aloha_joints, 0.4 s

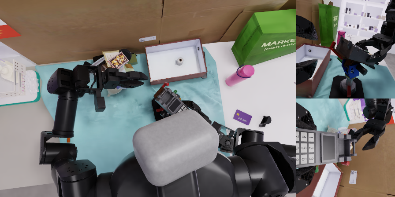R joints 29 -78 45 -138 -23 -16 -27, 231 -86 185, 70 64 -32, 67 -74 -1, 72. L joints -19 31 -16 -91 -12 -66 -70, 354 36 243, -6 -91 -42, -17 42 -89, 44. Camera 139 44 1116, 16 -2 -99, -12 -99 0
[-0.330, 0.537, -0.282, -1.583, -0.201, -1.159, -1.228, 0.48, 0.508, -1.364, 0.786, -2.415, -0.393, -0.288, -0.476, 0.78]

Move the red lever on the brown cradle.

[-0.330, 0.537, -0.282, -1.583, -0.201, -1.159, -1.228, 0.49, 0.343, -1.469, 0.677, -2.232, -0.580, -0.399, 0.127, 0.34]
